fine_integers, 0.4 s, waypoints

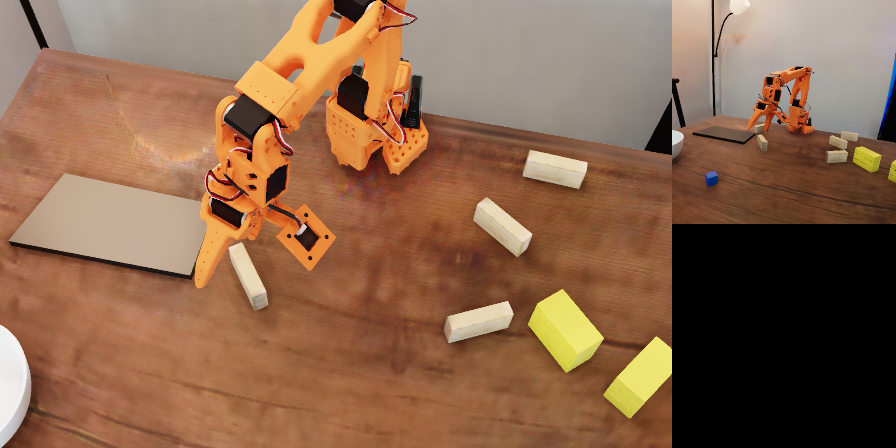R 169 -96 56, 10 -8 -99, -93 34 -12, 70. Camera 529 74 700, -52 -11 -84, -21 98 0
16898,-9632,5614,-17773,25348,-1897,7000

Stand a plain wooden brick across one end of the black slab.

16392,-9542,5680,-23429,20149,-3914,7040
